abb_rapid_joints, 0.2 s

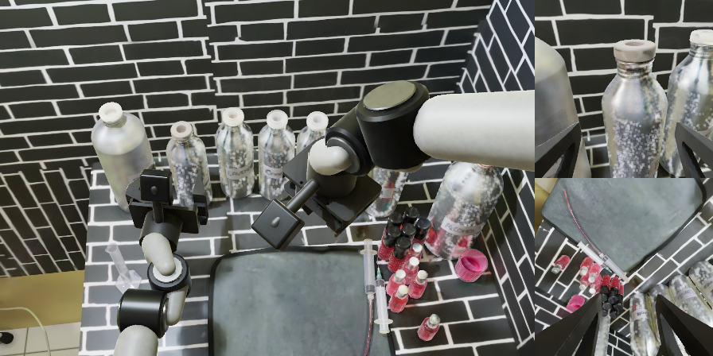R joints -100 34 -101 -101 14 9 -58, 383 -47 278, -1 -1 -100, 72 69 -1, 44. L joints 18 13 -6 -106 4 -2 -2, 546 172 148, 99 -12 -6, -12 -99 -1, 75. Camera 21 33 904, 56 -1 -83, -2 -100 0
T_ROB_R: MoveAbsJ [-100.5,33.7,-100.6,-101.2,13.8,8.9,-58.4], vmax, fine, tool0;
T_ROB_R: g_MoveTo 43.6;
T_ROB_L: MoveAbsJ [18.0,13.0,-5.9,-106.3,4.3,-2.2,-1.8], vmax, fine, tool0;
T_ROB_L: g_MoveTo 75.0;

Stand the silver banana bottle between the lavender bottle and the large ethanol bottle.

T_ROB_R: g_MoveTo 44.4;
T_ROB_L: MoveAbsJ [23.1,16.2,-5.7,-113.5,5.8,-0.5,-1.0], vmax, fine, tool0;
T_ROB_L: g_MoveTo 76.2;
